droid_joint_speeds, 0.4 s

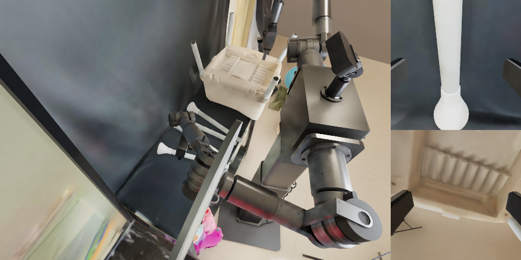R joints 78 25 -42 -120 130 105 49, 176 -492 371, 0 -1 -100, -1 -100 1, 80. L joints -11 101 40 -60 66 -56 -59, 520 26 74, 18 -2 -98, 7 100 -1, 80. Camera 337 602 1076, 11 -58 -80, -98 -20 0

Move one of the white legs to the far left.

[0.00, 0.00, 0.00, 0.00, 0.00, 0.00, 0.00, 0.00, 0.19, 0.05, 0.01, 0.20, 0.09, 0.02, 0.05, 0.00]
